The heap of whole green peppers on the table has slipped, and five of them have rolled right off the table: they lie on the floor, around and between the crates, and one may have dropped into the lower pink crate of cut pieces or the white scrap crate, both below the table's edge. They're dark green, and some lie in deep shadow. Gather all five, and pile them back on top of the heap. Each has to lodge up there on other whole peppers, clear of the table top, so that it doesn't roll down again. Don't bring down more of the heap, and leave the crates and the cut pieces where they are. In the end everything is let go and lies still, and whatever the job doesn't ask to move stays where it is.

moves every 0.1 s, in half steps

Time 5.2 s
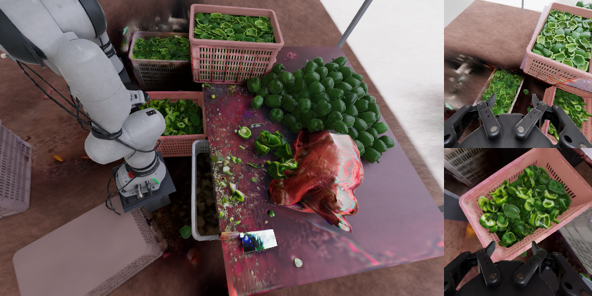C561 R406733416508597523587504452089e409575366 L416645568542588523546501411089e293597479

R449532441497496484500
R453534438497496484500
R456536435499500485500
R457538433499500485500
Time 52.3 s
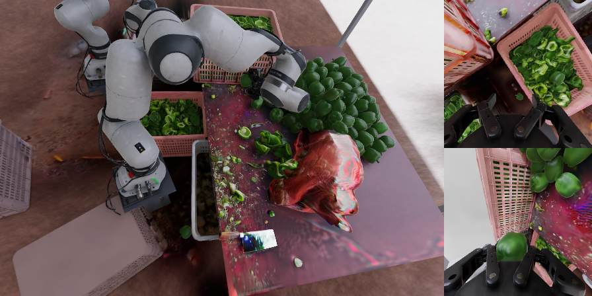C561 R541674443455546576510588453061e471583366 L436719496510599500453505412089e353569518

R589486542481506482490 L485578535514480514500
R589490542483506483490 L487576534513480511500
R592492545483506483490 L489576536511480510500
R591496549482506480490 L488576538509480510500
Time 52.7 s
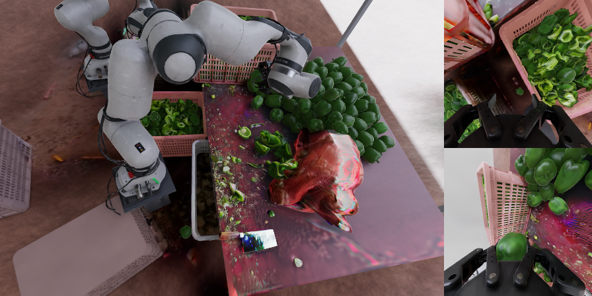C561 R554670448463556574516582446061e473584368 L432728501503600506460507408089e362570513

R590498550482504480490 L488576538509480510500
R589498554482504480490 L485576539509480510500
R590498557482506480490 L484576539507478509500
R591500555482506480490 L484576539508478507500
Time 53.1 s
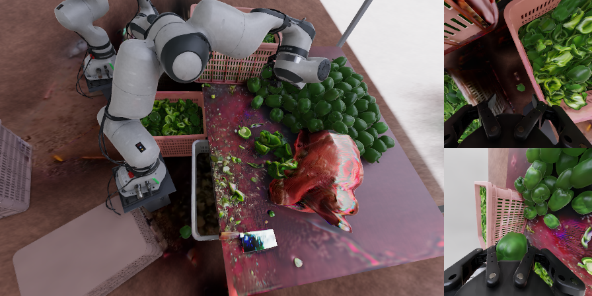C561 R567668454473566570523575438061e475588372 L428736507497600509468508406089e370573509

R591502555482508479490 L481576540508478507500
R592504556483508477490 L479578539508480507500
R591504555483508477490 L478578537506480507500
R592508556481508476490 L477580532504482508500
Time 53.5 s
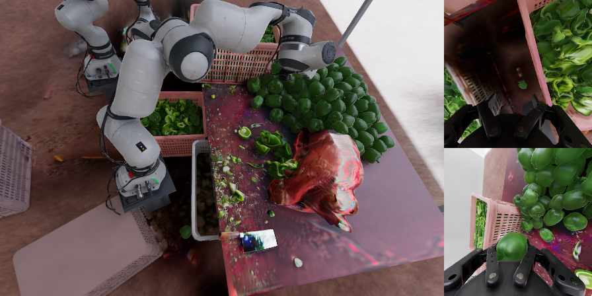C561 R579666460485573566528568432061e478592377 L424744514493599512477510403089e379577505

R594510558481508476490 L476582530504484508500
R592512557482508474490 L477582528502486507500
R593518560483508472490 L476586525500488506500
R595522561481510470490 L475588523498490506500
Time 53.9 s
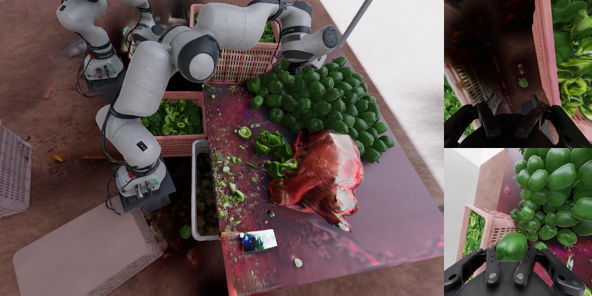C561 R592666467499579561532558425061e482599382 L419753518488599512484510402089e389583504

R593524560481510470490 L473588520497490508500
R590528561482510468490 L473590516497490508500
R588532561482510468490 L474592512495490507500
R588540561483510464490e534594540 L475594505494490504500
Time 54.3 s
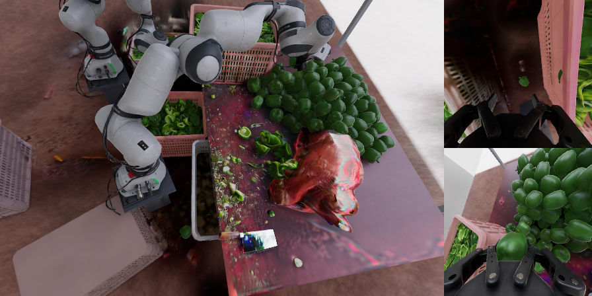C561 R605667473516582555536547419061e485608388 L415763521484598510489508401089e399591506

R587548560484510462490 L473596503494490504500
R582558560485510460490 L472598500494490504500
R577566558487510461490 L472598496492492504500
R570576554487510461490 L471598491492492504500
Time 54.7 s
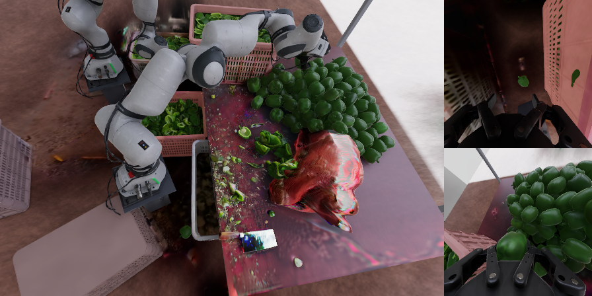C561 R617674480536580547538534414061e488619394 L411773523482598507493506400089e409600510

R563584549487510461490 L473598488492492504500
R550588542488508464490 L473598486492492504500
R538586535490506469490 L475592482492492504500
R528576528492504476490 L477584481493492502500
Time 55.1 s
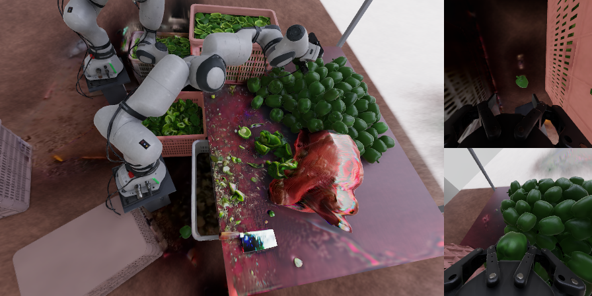C561 R624685484551575541538523411061e489631398 L407783522479598504497503400089e416611515

R522564521492502480490 L481574482493492502500
R517548517493502485490 L485560484494494500500
R512538513494500487490 L487552484496494500500
R508534514496500488490 L489544483496496500500
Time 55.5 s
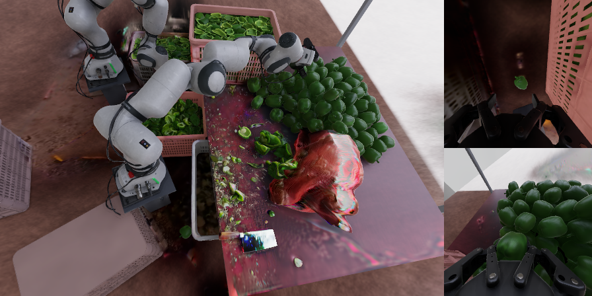C561 R627691486558572539538519409061e489638400 L406789522478598502499502400089e419618517

R504532512495500490490 L489540483
R502532511495500492490 L490538481
R502534511495500492490 L487538482496496499500
R502534511496500492490 L487538482496496499500
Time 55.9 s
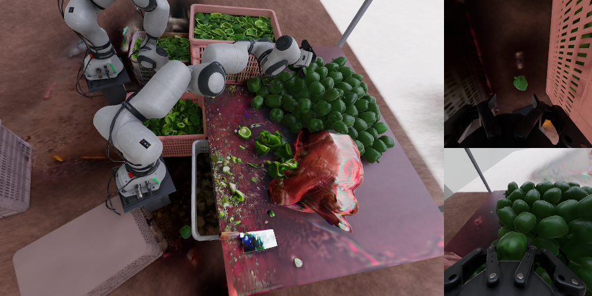C561 R627694486561570538538517409061e489641400 L405792522478598501499501400089e420621517

R501532509496498494490 L487536482496494499500
R501528509496498494490 L489530483496494499500
R499520508 L491526484496496499500
R499516508 L493522485
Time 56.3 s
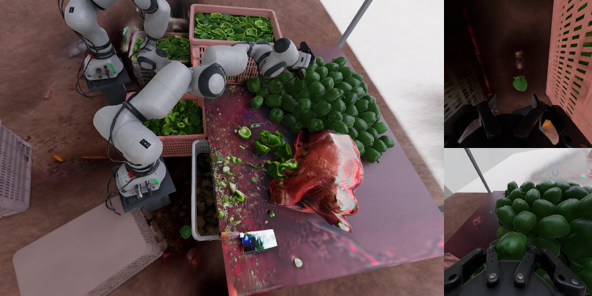C561 R628696486562569538538516409061e489643400 L404794521478598501500501400089e421623518

R497514508 L493520485
R498514506 L493518485
R498514506 L491518484
R499510504 L492518488
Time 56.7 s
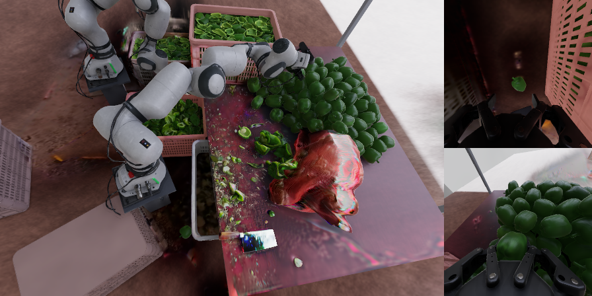C561 R627697487562569537539514409061e489644401 L404795520478598500501500400089e421624519

R501506503 L494514493
L496508499
hold
R501496498
